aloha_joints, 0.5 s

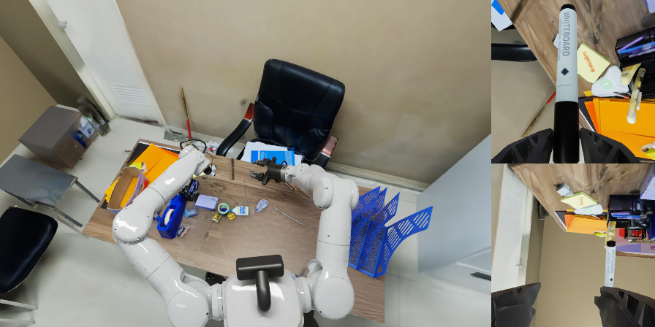R joints -151 77 95 -83 -40 41 -40, 572 -29 215, 44 83 -33, -89 46 -3, 47. L joints -30 -52 33 -84 4 2 -58, 608 222 254, 55 11 -83, -61 72 -32, 19. Camera -91 33 1284, 54 -3 -84, -8 -100 -2
[-0.524, -0.903, 0.580, -1.466, 0.070, 0.035, -1.020, 0.24, -2.638, 1.351, 1.667, -1.456, -0.697, 0.716, -0.695, 0.60]

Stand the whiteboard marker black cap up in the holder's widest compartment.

[-0.523, -0.899, 0.582, -1.491, 0.164, 0.063, -1.065, 0.00, -2.634, 1.300, 1.645, -1.391, -0.691, 0.640, -0.762, 0.61]
